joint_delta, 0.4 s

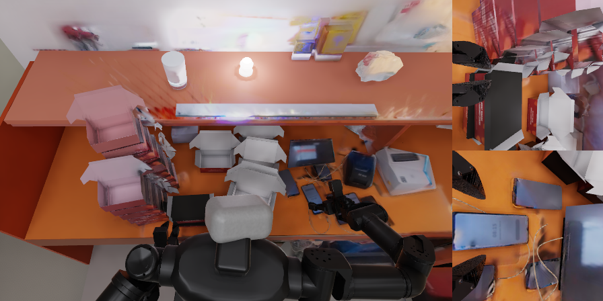R joints -51 -83 83 -100 -76 21 3, 434 -420 51, 50 21 -84, 38 -93 0, 91. L joints 81 30 1 -157 24 8 35, 214 261 173, 82 11 -56, 14 -99 1, 18. Camera -101 19 1321, 52 3 -85, 9 -100 2

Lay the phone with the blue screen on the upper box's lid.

R503512502515503494500501 L500500500500500500500501
